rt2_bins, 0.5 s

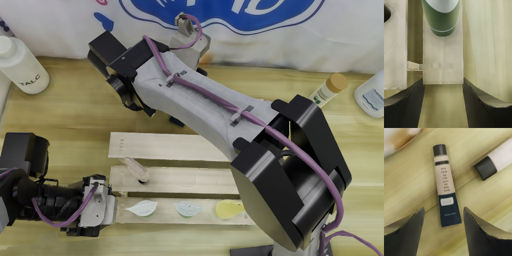R 359 -53 74, 46 -51 -73, -66 -74 10, 50. L 137 105 41, -11 -79 -61, -99 13 2, 48. Camera 89 -10 658, 31 -10 -95, -10 -99 7

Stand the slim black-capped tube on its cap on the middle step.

0 133 127 121 118 120 129 112 128 128 128 128 128 128 149
